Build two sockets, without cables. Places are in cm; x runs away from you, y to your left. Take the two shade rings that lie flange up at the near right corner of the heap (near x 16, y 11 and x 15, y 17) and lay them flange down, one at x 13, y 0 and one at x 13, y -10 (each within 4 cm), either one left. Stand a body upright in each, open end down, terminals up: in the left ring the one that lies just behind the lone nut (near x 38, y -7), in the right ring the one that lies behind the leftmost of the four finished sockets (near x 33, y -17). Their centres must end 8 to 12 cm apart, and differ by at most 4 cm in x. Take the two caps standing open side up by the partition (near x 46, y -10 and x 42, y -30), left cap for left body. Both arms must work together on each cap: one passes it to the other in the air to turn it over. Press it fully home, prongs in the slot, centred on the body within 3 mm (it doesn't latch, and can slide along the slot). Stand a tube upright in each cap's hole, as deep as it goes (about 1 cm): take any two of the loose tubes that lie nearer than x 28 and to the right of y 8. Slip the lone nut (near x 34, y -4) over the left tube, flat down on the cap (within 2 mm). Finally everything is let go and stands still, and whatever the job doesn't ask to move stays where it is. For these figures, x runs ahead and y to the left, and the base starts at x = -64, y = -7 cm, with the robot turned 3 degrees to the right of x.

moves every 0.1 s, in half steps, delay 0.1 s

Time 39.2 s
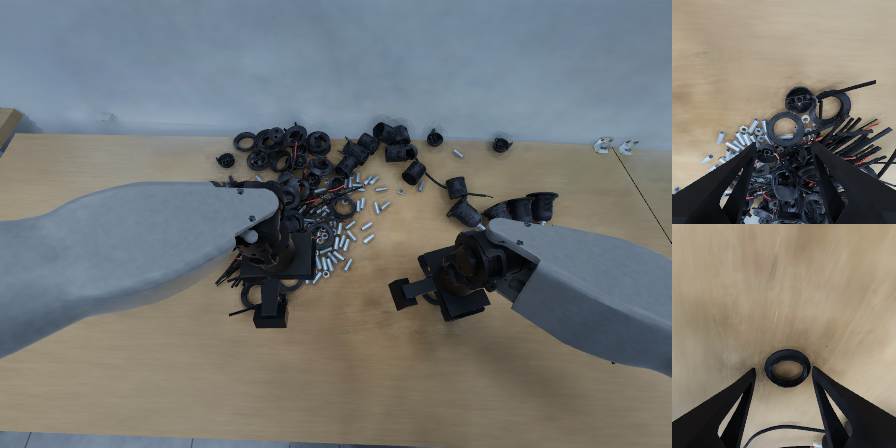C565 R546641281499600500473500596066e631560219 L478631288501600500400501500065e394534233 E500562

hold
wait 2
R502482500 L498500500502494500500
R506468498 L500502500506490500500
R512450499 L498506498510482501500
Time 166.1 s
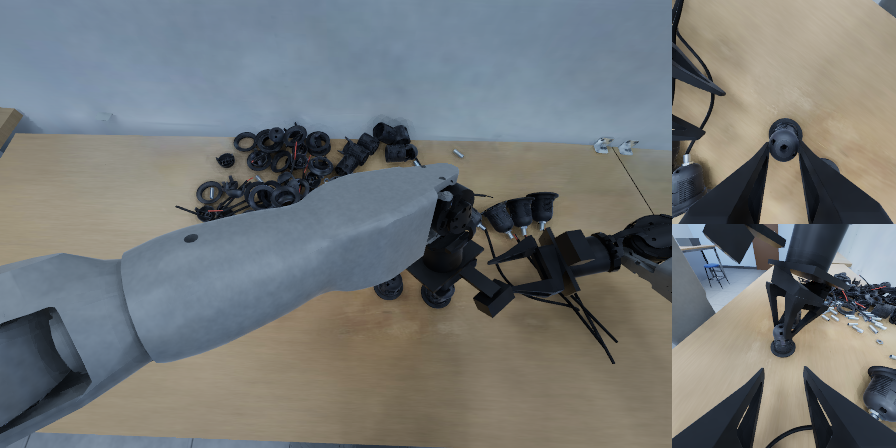C565 R566627284408537486485500599046e645556200 L546631280528592473420507440037e436559246 E500562

L500498500500500500518
hold
hold
hold
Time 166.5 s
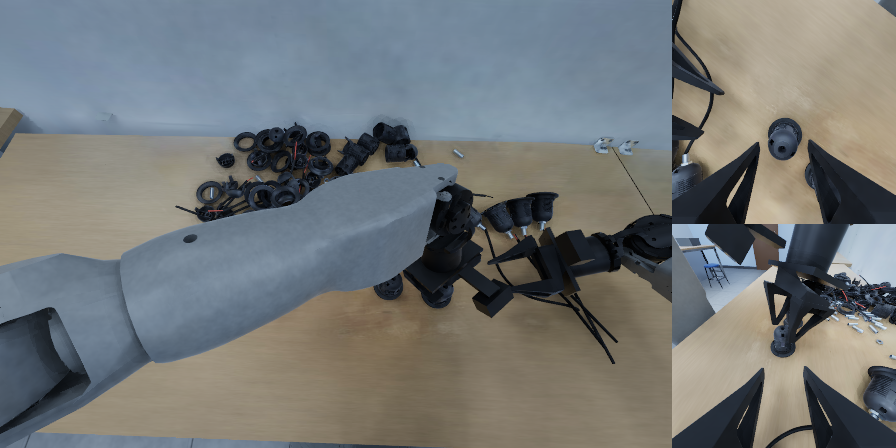C565 R566627284408537486485500599046e645556200 L546632280528592473420506440058e436559246 E500562

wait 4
L500498500500502500500
L500498500496512500500
L500496502494522501500
L499496506490530501500
L509486509490536499500
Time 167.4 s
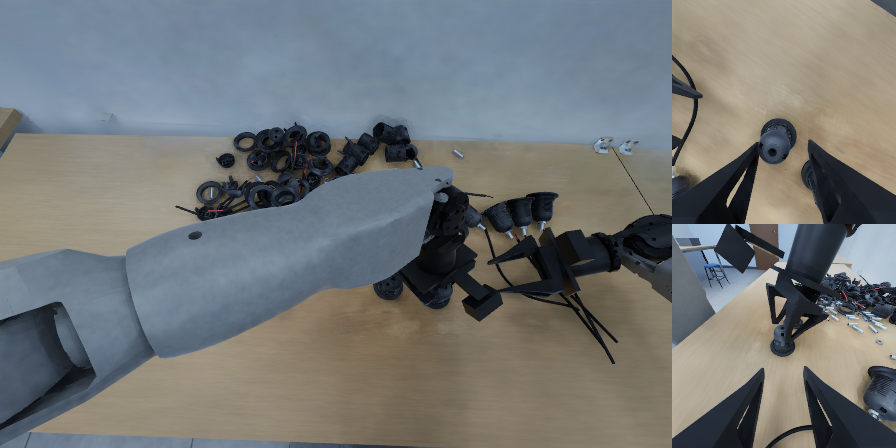C565 R566627284408537486485500599046e645556200 L543634279524592469416504447058e437558246 E500562

L513484509488538497500
L511486507488536499500
L508490505490532499500
L508490503490530499500
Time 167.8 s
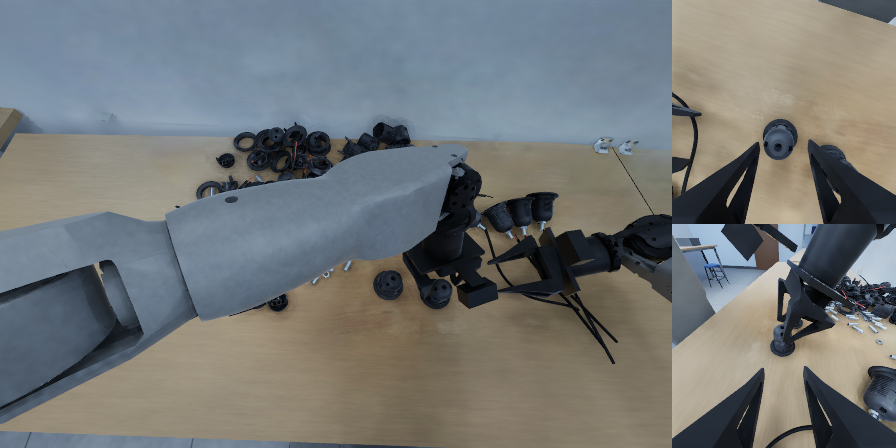C565 R566627284408537486485500599046e645556200 L544632280513589456404501473058e444556253 E500562

L508494503494518499500
L508498501496508498500
L508504495e506484520
L505510494e504484520
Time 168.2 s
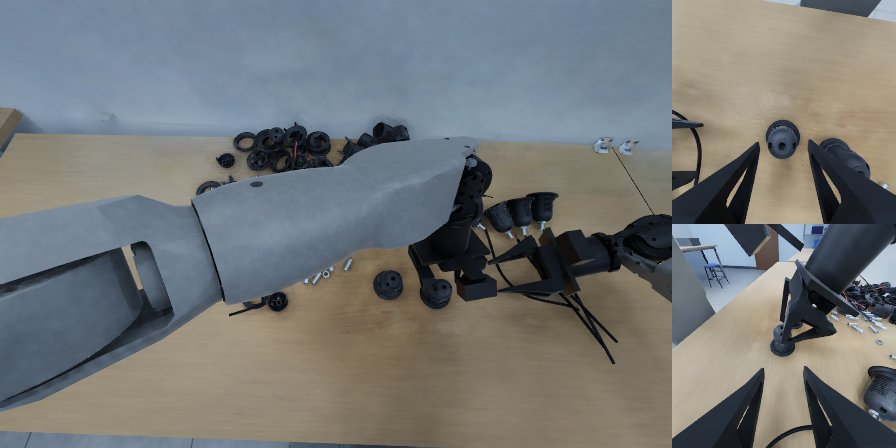C565 R566627284408537486485500599046e645556200 L545632280508587451401501485058e449555256 E500562

L504502504
L509494509
L508498503
L508498499
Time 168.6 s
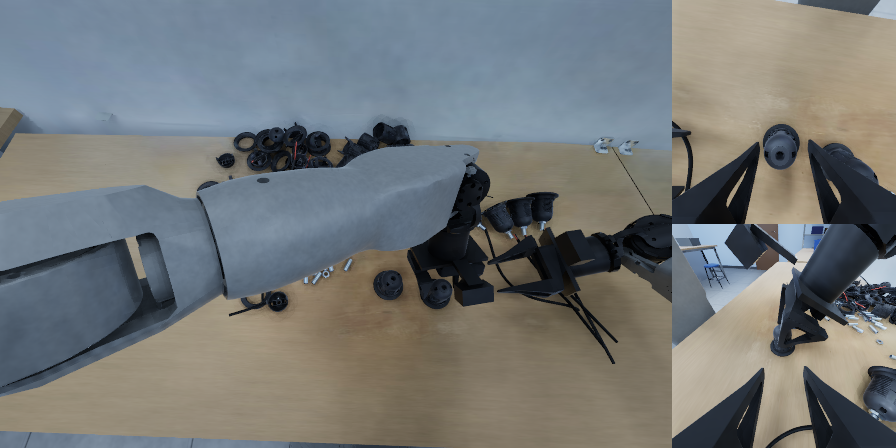C565 R566627284408537486485500599046e645556200 L545634279507587450401500486058e449554258 E500562

L506498499e501488512
L504496500e499488512
L502494504
L502492506
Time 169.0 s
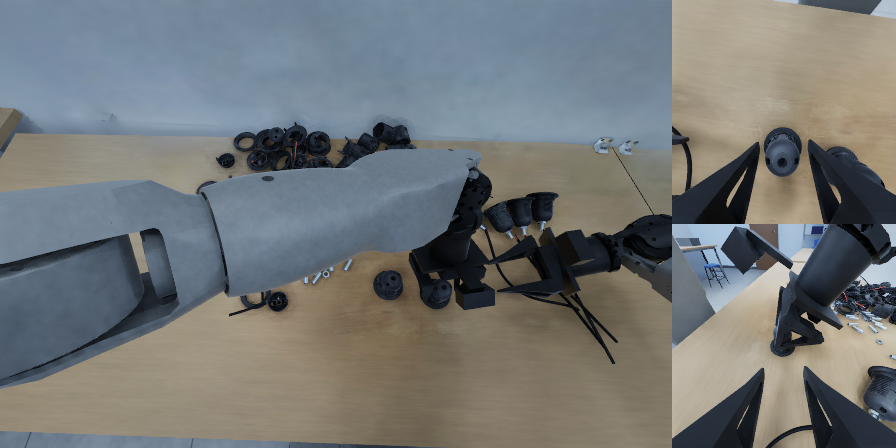C565 R566627284408537486485500599046e645556200 L545635278507586450401500486058e449553259 E500562

L502494504
L502496500
hold
hold
